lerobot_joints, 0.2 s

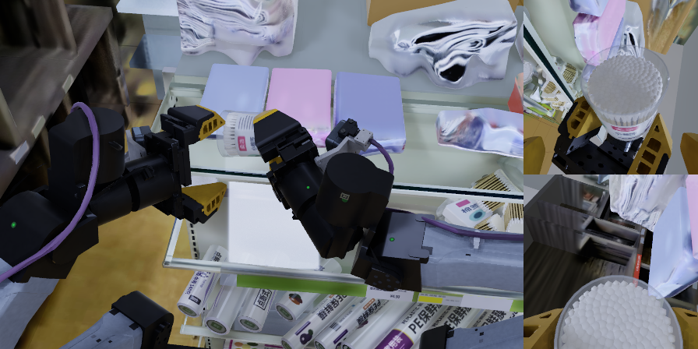R joints 77 56 42 22 45 67, 182 50 374, 85 52 10, 24 -21 -95, 59. L joints -28 23 58 -49 13 -101, 134 117 372, 73 -64 -23, 32 3 95, 84. Camera -354 -2 846, 69 8 -71, 12 -99 0
{"right_j1.pos": 77.4, "right_j2.pos": 55.9, "right_j3.pos": 41.6, "right_j4.pos": 22.0, "right_j5.pos": 45.5, "right_j6.pos": 67.0, "right_grip.pos": 63, "left_j1.pos": -28.1, "left_j2.pos": 23.1, "left_j3.pos": 58.4, "left_j4.pos": -48.8, "left_j5.pos": 12.6, "left_j6.pos": -100.6, "left_grip.pos": 90}

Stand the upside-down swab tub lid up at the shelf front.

{"right_j1.pos": 77.6, "right_j2.pos": 54.7, "right_j3.pos": 41.7, "right_j4.pos": 24.2, "right_j5.pos": 45.6, "right_j6.pos": 66.4, "right_grip.pos": 52, "left_j1.pos": -27.4, "left_j2.pos": 22.7, "left_j3.pos": 57.4, "left_j4.pos": -42.9, "left_j5.pos": 10.9, "left_j6.pos": -100.9, "left_grip.pos": 91}
